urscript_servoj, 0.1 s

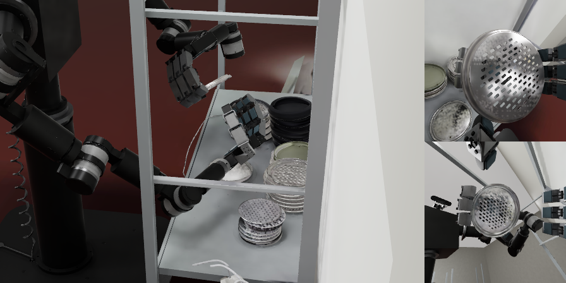R joints 132 -84 -58 -8 85 64 -2, 505 -23 296, -58 27 77, 7 -92 37, 114, tips -109 -42 144, -161 -173 130, -136 -196 130, -110 -215 122. L joints -116 -62 -78 82 -112 -85 -64, 406 55 295, 55 -23 -80, 20 -90 39, 94, tips -108 42 144, -149 161 132, -125 183 131, -97 199 122. Camera 724 -1756 1183, -13 86 -49, 99 15 0
servoj([2.3116, -1.4620, -1.0121, -0.1441, 1.4866, 1.1084, -0.0312]) # right
rq_move(0) # right
set_thumb([-0.109, -0.042, 0.144]) # right
set_index([-0.161, -0.173, 0.130]) # right
set_middle([-0.136, -0.196, 0.130]) # right
set_ring([-0.110, -0.215, 0.122]) # right
servoj([-2.0271, -1.0831, -1.3580, 1.4341, -1.9632, -1.4835, -1.1102]) # left
rq_move(44) # left
set_thumb([-0.108, 0.042, 0.144]) # left
set_index([-0.149, 0.161, 0.132]) # left
set_middle([-0.125, 0.183, 0.131]) # left
set_ring([-0.097, 0.199, 0.122]) # left

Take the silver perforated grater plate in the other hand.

servoj([2.2620, -1.5010, -1.0669, -0.3302, 1.4418, 1.0848, -0.0368]) # right
set_middle([-0.137, -0.196, 0.130]) # right
servoj([-1.9233, -0.9896, -1.4471, 1.5973, -2.0088, -1.3984, -1.2602]) # left
rq_move(48) # left
set_thumb([-0.109, 0.043, 0.144]) # left
